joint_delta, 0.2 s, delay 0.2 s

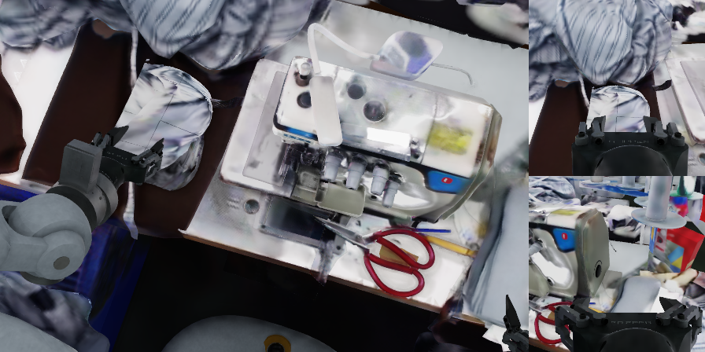R joints -120 73 71 136 20 -31 -38, 309 -327 187, 80 25 -55, 29 -96 0, 102. L joints 92 23 -3 -140 -101 -18 -40, 368 310 163, 70 -2 -71, -4 -100 -1, 59. Camera 120 33 1145, 24 8 -97, 30 -95 0

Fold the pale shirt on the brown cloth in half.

done
